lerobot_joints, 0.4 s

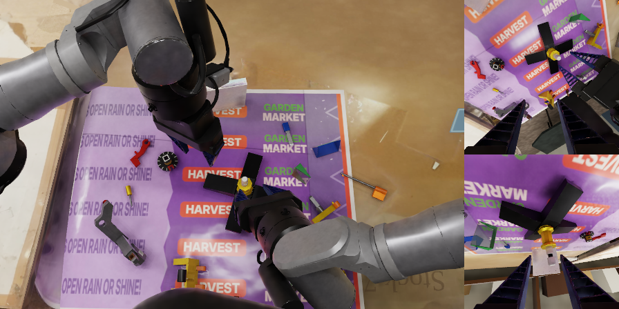R joints -94 -42 115 -126 -11 59 -150, 356 -4 102, 50 33 -80, -44 89 9, 49. L joints -76 49 -50 -89 93 98 53, 368 104 224, -13 -18 -97, -33 -92 22, 55. Camera 153 -4 862, 34 7 -94, 21 -98 0
{"right_j1.pos": -93.9, "right_j2.pos": -41.7, "right_j3.pos": 115.3, "right_j4.pos": -126.3, "right_j5.pos": -10.9, "right_j6.pos": 59.2, "right_j7.pos": -149.9, "right_grip.pos": 48, "left_j1.pos": -76.2, "left_j2.pos": 49.4, "left_j3.pos": -49.6, "left_j4.pos": -89.2, "left_j5.pos": 93.0, "left_j6.pos": 98.3, "left_j7.pos": 53.3, "left_grip.pos": 53}

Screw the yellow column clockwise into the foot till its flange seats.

{"right_j1.pos": -102.3, "right_j2.pos": -40.2, "right_j3.pos": 107.9, "right_j4.pos": -126.5, "right_j5.pos": -34.1, "right_j6.pos": 61.3, "right_j7.pos": -145.2, "right_grip.pos": 48, "left_j1.pos": -67.3, "left_j2.pos": 58.6, "left_j3.pos": -46.5, "left_j4.pos": -91.9, "left_j5.pos": 104.9, "left_j6.pos": 89.4, "left_j7.pos": 70.4, "left_grip.pos": 54}
